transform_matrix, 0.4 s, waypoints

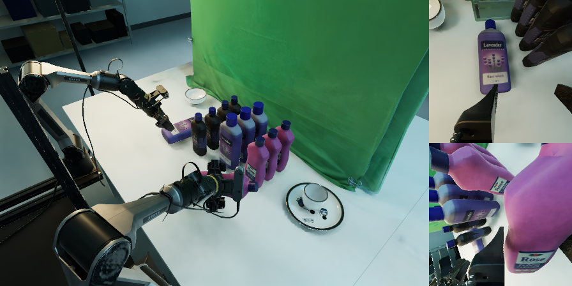R 309 -175 137, 60 32 -74, -50 -57 -65, 79. L 336 202 135, 50 -23 -84, -21 -97 14, 99. Camera -8 -550 771, 45 58 -68, 79 -61 0
right matrix: 0.628 -0.498 0.598 0.309 -0.756 -0.571 0.319 -0.175 0.182 -0.653 -0.735 0.137; gripper: 0.079
left matrix: 0.842 -0.213 0.496 0.336 -0.111 -0.967 -0.228 0.202 0.529 0.137 -0.838 0.135; gripper: 0.099

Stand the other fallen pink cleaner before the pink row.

right matrix: 0.562 -0.215 0.798 0.343 -0.627 -0.740 0.243 -0.177 0.538 -0.638 -0.551 0.160; gripper: 0.038
left matrix: 0.967 -0.122 0.224 0.390 -0.106 -0.991 -0.083 0.233 0.232 0.057 -0.971 0.118
